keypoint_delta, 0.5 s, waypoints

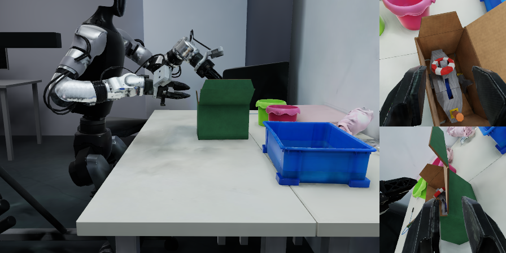R -10 105 1030, 97 13 20, 3 77 -63, 24. L 109 91 1152, 73 67 -15, -21 1 -98, 48. Camera 272, 0 20 98, 100 0 0

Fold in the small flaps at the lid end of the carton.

R523503504500497503500503497 L516501513517483529502484441
